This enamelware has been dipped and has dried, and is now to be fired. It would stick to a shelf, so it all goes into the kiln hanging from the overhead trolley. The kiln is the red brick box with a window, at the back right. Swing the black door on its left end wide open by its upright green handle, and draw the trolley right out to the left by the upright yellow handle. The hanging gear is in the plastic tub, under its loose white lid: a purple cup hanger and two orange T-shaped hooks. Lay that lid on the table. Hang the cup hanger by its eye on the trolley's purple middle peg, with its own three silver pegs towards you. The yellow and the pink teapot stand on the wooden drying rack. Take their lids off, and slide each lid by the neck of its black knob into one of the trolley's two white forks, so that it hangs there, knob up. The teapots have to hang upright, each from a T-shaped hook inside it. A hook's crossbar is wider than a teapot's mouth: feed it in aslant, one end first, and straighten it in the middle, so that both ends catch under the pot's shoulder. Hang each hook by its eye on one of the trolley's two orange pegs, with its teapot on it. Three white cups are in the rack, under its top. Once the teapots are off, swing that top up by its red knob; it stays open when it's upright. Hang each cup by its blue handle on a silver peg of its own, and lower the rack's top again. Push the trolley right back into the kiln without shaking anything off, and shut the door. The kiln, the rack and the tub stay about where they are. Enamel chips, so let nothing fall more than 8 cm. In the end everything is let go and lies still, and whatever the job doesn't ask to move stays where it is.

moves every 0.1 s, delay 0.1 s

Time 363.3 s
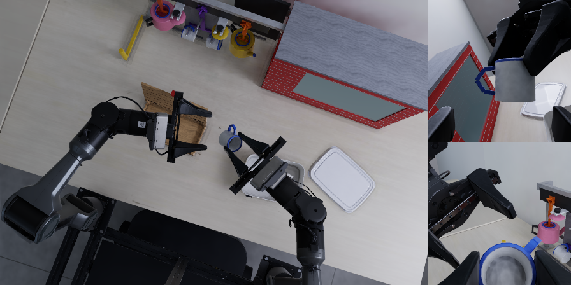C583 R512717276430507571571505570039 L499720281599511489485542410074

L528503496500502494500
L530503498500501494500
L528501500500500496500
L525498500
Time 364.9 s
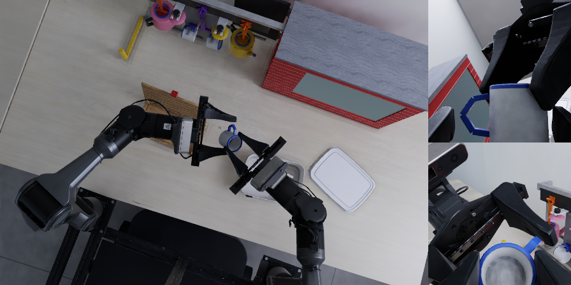C583 R512717276430507571571505570039 L512721279599505487486543411074

L500500500500500500478
L500500500500500500489
L500500500499500500493
L500500500499500500493
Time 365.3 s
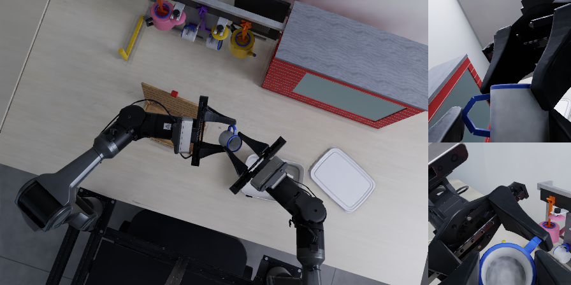C583 R512717276430507571571505570039 L512721279599505487486543411060

L500500500500500500493
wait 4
R500500500500500500514
R500500500499500500508
hold
hold
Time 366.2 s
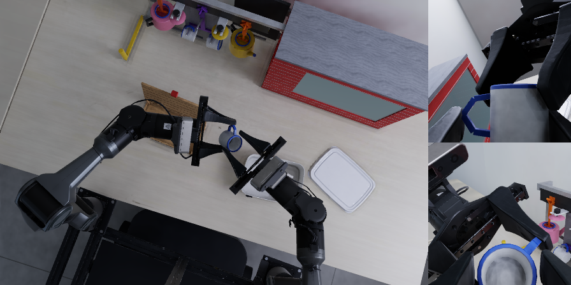C583 R512716276430507571571504570048 L513721279599505487486543411060

hold
hold
R511501490500501500500
R522500481
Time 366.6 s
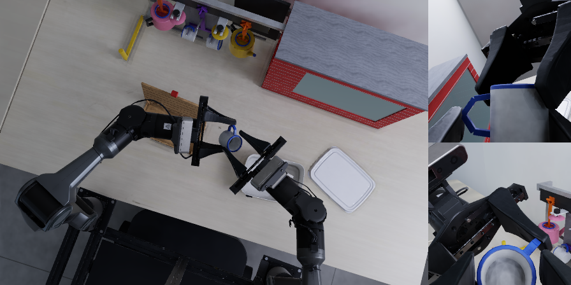C583 R512716276430507571572505570048 L513721279599505487486543411060

R534507472501509501500
R539514467503516502500
R544528468504527501500 L488500504500499500490
R548536471505535500500 L476500509501497500490
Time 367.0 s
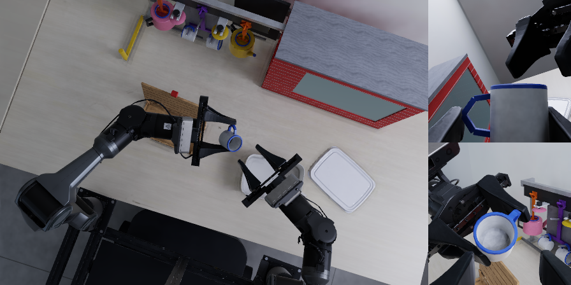C583 R523719267439505579579505561048 L512721279599505487486543411060

R557545473501541497500 L471503528510488498490
R563550473497543494500 L472506545519480497490
R564553470491539494500 L475510559527474499490
R563555468485536494500 L477512569530470502490
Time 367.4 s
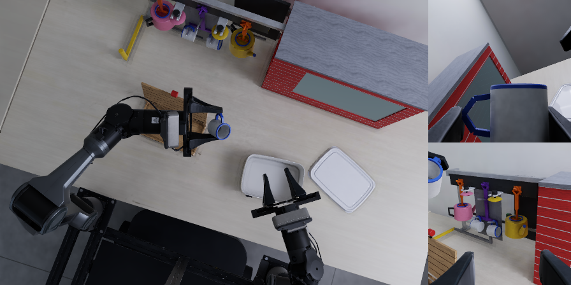C583 R543736256485508599599500515048 L504723291600503505502556417059

R562556467478534498500 L476515573531469507490
R561556467474532499500 L476520574530470511490
R555554468470529504500 L475527576528471517490
R550551469468526508500 L475531576526472520490
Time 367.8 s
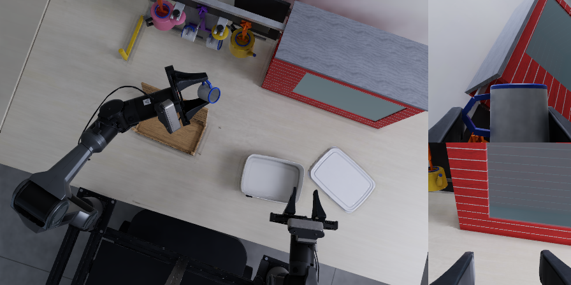C583 R561750248519530594598497481048 L498727312594504535518579442059

R538540474472521511500 L475533577524474524490
R529530481476515512500 L474534576523476527490
R515516490486508508500 L477533568519480526490
R506507496494502504500 L480531559515484523490
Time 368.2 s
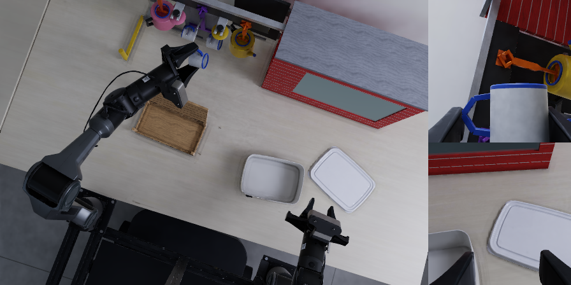C583 R575764239534562571590499457048 L490741339575516564504596471059

R502502499 L488529543510490515490
L494528530506495508490
R502499501 L499522521504498503490
R502499501 L502515516503500501490
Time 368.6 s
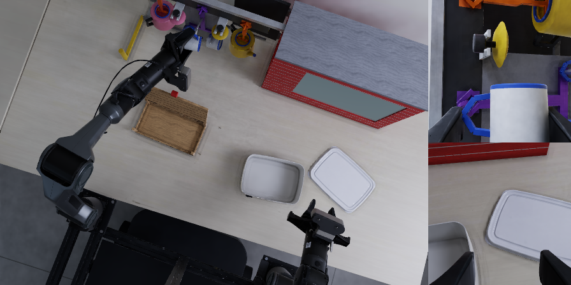C583 R575765239533563570590500457048 L487752350566522572493597477059

R502499501 L503508514503501499490
L503504513504501499490
L502500509504501499490
L501496505503501499490
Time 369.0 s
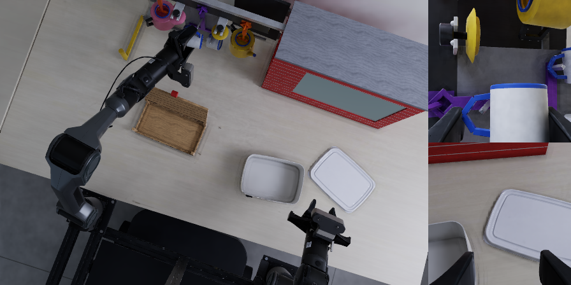C583 R575765239533563570590500457048 L489758354566523572491597477059

L499493502503501498490
L499492501503500498490
L499493501503500498490
L499494501
